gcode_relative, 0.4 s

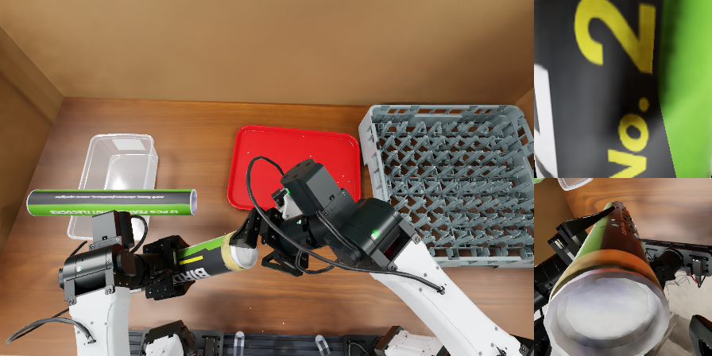R 178 77 341, -13 72 -68, -30 -69 -66, 82. L 168 220 211, 21 -45 -87, 97 22 12, 68. Camera 75 54 891, 41 0 -91, 3 -100 1

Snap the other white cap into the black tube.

T1 G91 G1 X0.1 Y-0.6 Z-0.5 A0.2 B0.2 C0.0 S81.9
T2 G91 G1 X-0.1 Y0.0 Z-0.1 A0.1 B-0.2 C-0.2 S27.5
